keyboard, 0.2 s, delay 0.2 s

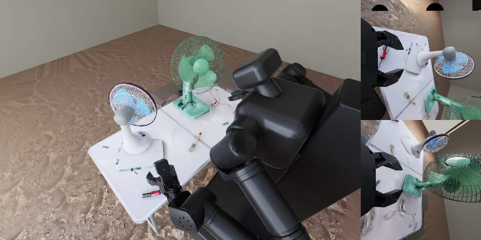R 331 710 917, -78 55 29, 46 20 86, 72. L -104 749 403, -40 63 67, 87 4 49, 72. Camera 945, 0 71 70, 100 0 0

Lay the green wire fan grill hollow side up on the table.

R> d2 r8 w6 k7 e1 j5 x32 L> d15 f7 w23 k1 e4 l1 x21
